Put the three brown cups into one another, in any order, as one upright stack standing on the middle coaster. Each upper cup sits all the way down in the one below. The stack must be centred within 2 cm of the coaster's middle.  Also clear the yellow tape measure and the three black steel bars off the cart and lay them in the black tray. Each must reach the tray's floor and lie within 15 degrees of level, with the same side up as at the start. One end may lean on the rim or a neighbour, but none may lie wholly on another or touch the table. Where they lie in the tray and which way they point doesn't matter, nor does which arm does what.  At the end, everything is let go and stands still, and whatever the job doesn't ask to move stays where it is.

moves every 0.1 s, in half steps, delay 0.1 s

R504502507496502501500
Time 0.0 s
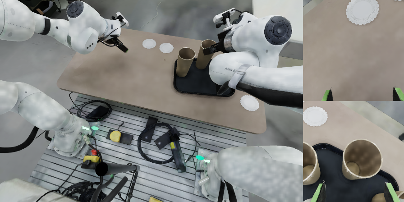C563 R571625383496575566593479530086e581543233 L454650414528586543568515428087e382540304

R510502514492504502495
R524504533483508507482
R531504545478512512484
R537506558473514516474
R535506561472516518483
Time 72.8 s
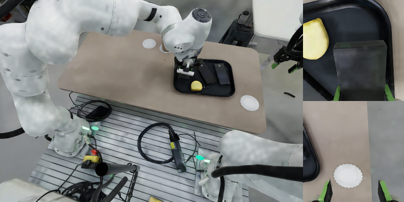C563 R646635354494600497594505468071e584541260 L546663383504599514404500529058e433563335

L517506516
L505500503
L502492501
L503488503
L501490502
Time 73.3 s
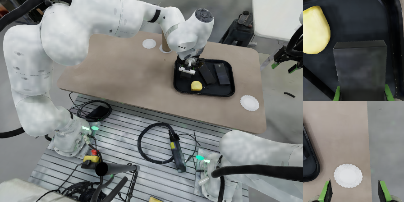C563 R646635354494600497594505468071e584541260 L549665385505599514405501530058e436567338

L501490502
L501490502
L500492500
L500496500
hold
hold
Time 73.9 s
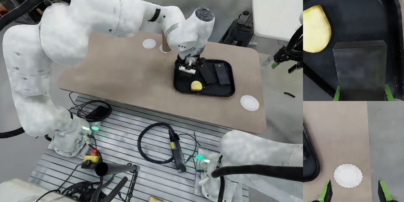C563 R646635354494600497594505468071e584541260 L549664385505599514405501530058e436567338

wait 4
L500510500
L500520500
L500534500
L502538501
L501532502
L501524502
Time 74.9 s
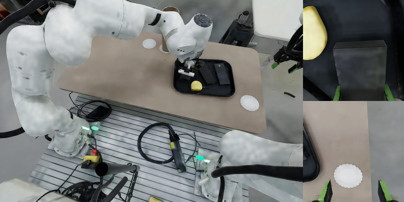C563 R646635354494600497594505468071e584541260 L549671385505599514405500530058e437569339

L500516500
L500514500
L502508501
hold
hold
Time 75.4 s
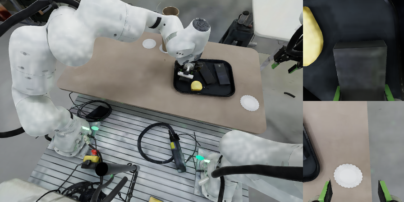C563 R646635354494600497594505468071e584541260 L548674385505599514405501530058e438570339

hold
hold
hold
L500500500500500500514
L500500500500500500512
L499498498500500500512
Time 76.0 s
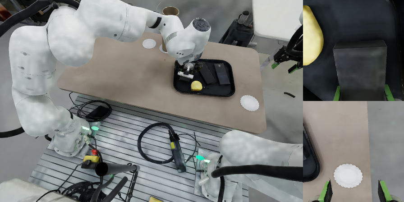C563 R646635354494600497594505468071e584541260 L549674385505599514405501530061e438570339

L498500499501500502507
L495496497
L500482500
L498450501
L495428497
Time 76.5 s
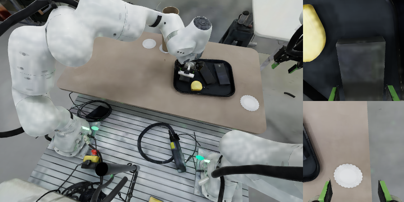C563 R646635354494600497594505468071e584541260 L549671385505599515405500530070e437569338

L477428492
L459444488
L427464483498498499500
L404468476499496498500
L389468472499496498500
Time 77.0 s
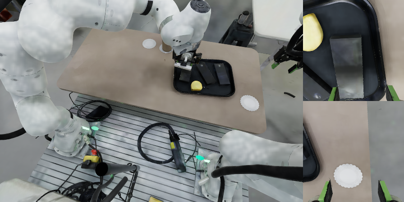C563 R646635354494600497594505468071e584541260 L539655383504599515404500528070e427558333

L390466470500496500500
L397468472
L401472473500498500500
L421478478499496498500
L437482482
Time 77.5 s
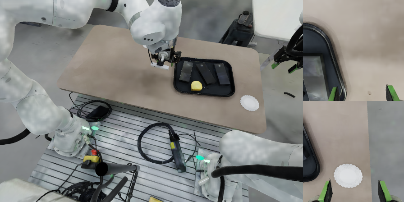C563 R646635354494600497594505468071e584541260 L512646377504599515403500524070e406544320

L462490490
L473496493
L489500499
hold
hold
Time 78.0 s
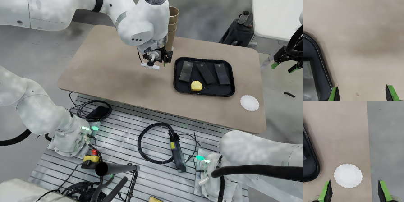C563 R646635354494600497594505468071e584541260 L504644375504599515403500524070e399542313

hold
hold
hold
hold
hold
hold
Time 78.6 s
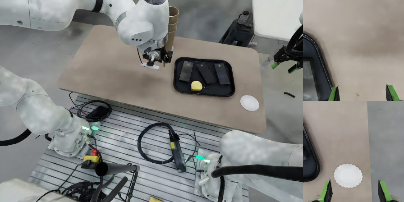C563 R646635354494600497594505468071e584541260 L504644375504599515403500524070e399542313

hold
hold
hold
hold
hold
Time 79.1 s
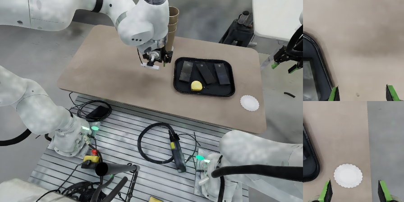C563 R646635354494600497594505468071e584541260 L504644375504599515403500524070e399542314

done
